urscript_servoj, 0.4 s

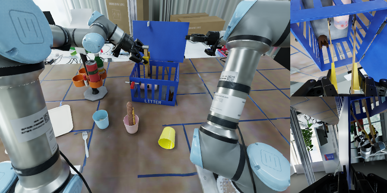R joints 61 -51 62 -8 -21 8, 675 -305 331, 15 99 2, -97 14 20, 13. L joints -101 -110 -94 -53 43 274, 567 -69 266, 0 -75 -66, 94 -23 26, 51. Camera -144 -25 651, 73 -3 -68, -6 -100 -2
servoj([1.0651, -0.8897, 1.0762, -0.1414, -0.3699, 0.1316]) # right
rq_move(215) # right
servoj([-1.7616, -1.9198, -1.6436, -0.9244, 0.7482, 4.7787]) # left
rq_move(99) # left

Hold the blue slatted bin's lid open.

rq_move(216) # right
servoj([-1.7603, -1.9516, -1.6565, -0.8822, 0.7471, 4.7786]) # left
rq_move(101) # left
